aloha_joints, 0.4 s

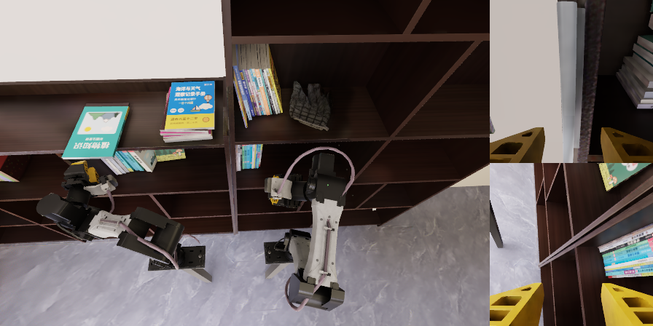R joints -14 50 65 -89 -45 -100, 150 -139 367, 36 64 -68, 92 -11 38, 40. L joints 71 71 40 31 68 89, 246 467 400, 100 5 -1, -1 -2 -100, 38. Camera -159 -23 1056, 52 -3 -86, -5 -100 1
[1.242, 1.245, 0.698, 0.538, 1.196, 1.555, 0.40, -0.251, 0.874, 1.135, -1.559, -0.778, -1.739, 0.42]

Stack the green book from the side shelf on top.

[1.242, 1.250, 0.545, 0.652, 1.175, 1.512, 0.41, -0.251, 0.874, 1.135, -1.559, -0.778, -1.739, 0.42]
